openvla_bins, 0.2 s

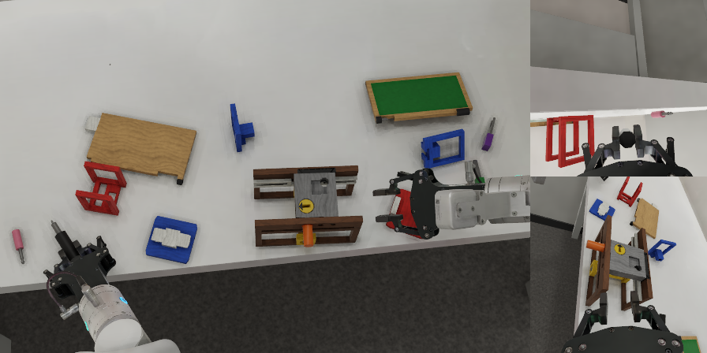R 163 38 995, -85 6 52, -11 -99 -5, 28. L -275 112 1069, -47 -39 79, -82 53 -22, 17. Camera 1060, 0 -39 -92

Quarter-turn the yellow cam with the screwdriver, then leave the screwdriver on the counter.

128 128 128 128 128 128 100 128 130 132 128 128 128 0
